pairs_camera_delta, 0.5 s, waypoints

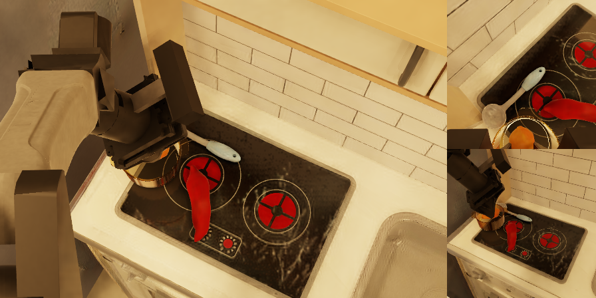R -100 -1 831, 50 16 85, 29 89 -34, 24. Camera 803, 0 -40 -92

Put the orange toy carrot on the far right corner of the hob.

position x=+27 y=-1 z=-63 rotation rx=+4.9 ry=+1.2 rz=-1.5 grip=-24
